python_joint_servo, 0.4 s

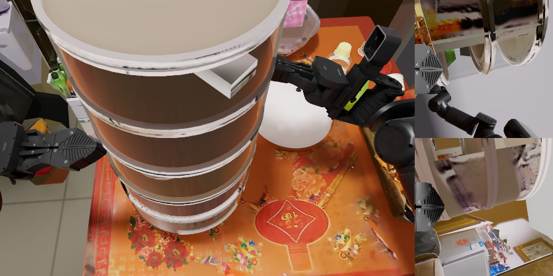R joints -36 -30 15 -80 -57 22 62, 584 -79 350, 22 94 25, 96 -16 -25, 0. L joints -32 45 -22 -83 64 -8 -90, 416 169 353, -19 -95 26, -96 13 -24, 0. Camera 157 25 762, 54 -4 -84, -8 -100 0
right.servo_j([-0.624, -0.520, 0.259, -1.405, -1.001, 0.390, 1.084])
right.gripper.move(0.000)
left.servo_j([-0.552, 0.785, -0.385, -1.450, 1.119, -0.143, -1.568])
left.gripper.move(0.000)

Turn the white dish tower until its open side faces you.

right.servo_j([-0.619, -0.521, 0.259, -1.384, -0.996, 0.340, 1.185])
left.servo_j([-0.574, 0.769, -0.397, -1.417, 1.122, -0.107, -1.525])
